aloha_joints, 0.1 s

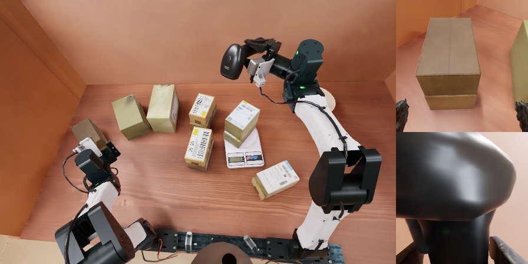R joints 6 112 97 22 -52 -68, 533 -66 393, 54 84 7, 20 -21 96, 55. L joints 38 75 25 26 -1 0, 292 489 142, 70 58 -40, 64 -77 0, 91. Camera -3 3 822, 49 12 -86, 7 -99 -9
[0.664, 1.306, 0.431, 0.460, -0.016, -0.005, 1.00, 0.107, 1.962, 1.692, 0.385, -0.899, -1.188, 0.60]

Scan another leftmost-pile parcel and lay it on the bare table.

[0.695, 1.340, 0.474, 0.484, -0.025, -0.014, 1.00, 0.107, 1.962, 1.692, 0.385, -0.899, -1.188, 0.17]
